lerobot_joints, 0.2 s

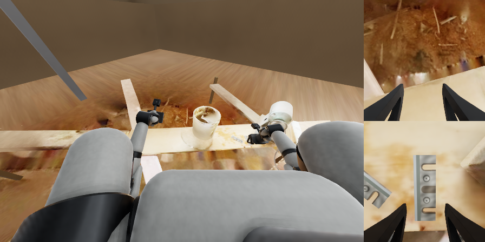R joints -5 38 6 -80 11 57 -29, 484 -463 25, 32 1 -95, 2 -100 0, 46. L joints 5 20 0 -124 9 63 -7, 584 218 186, 75 -10 -66, -19 -98 -7, 46. Torso joints 680. Base. Camera 63 58 679, 69 0 -72, 0 -100 0
{"right_j1.pos": -4.6, "right_j2.pos": 38.1, "right_j3.pos": 6.2, "right_j4.pos": -79.6, "right_j5.pos": 10.9, "right_j6.pos": 56.9, "right_j7.pos": -29.4, "right_grip.pos": 51, "left_j1.pos": 5.3, "left_j2.pos": 19.8, "left_j3.pos": 0.3, "left_j4.pos": -124.3, "left_j5.pos": 9.3, "left_j6.pos": 62.9, "left_j7.pos": -7.3, "left_grip.pos": 51, "t1.pos": 680.0, "forward.pos": 0.0, "left.pos": 0.0, "turn_left.pos": 0.0}

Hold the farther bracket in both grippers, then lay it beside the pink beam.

{"right_j1.pos": -4.9, "right_j2.pos": 37.9, "right_j3.pos": 6.0, "right_j4.pos": -79.1, "right_j5.pos": 10.6, "right_j6.pos": 56.6, "right_j7.pos": -29.4, "right_grip.pos": 51, "left_j1.pos": 5.3, "left_j2.pos": 19.8, "left_j3.pos": 0.3, "left_j4.pos": -124.3, "left_j5.pos": 9.3, "left_j6.pos": 62.9, "left_j7.pos": -7.3, "left_grip.pos": 51, "t1.pos": 680.0, "forward.pos": 0.0, "left.pos": 0.0, "turn_left.pos": 0.0}
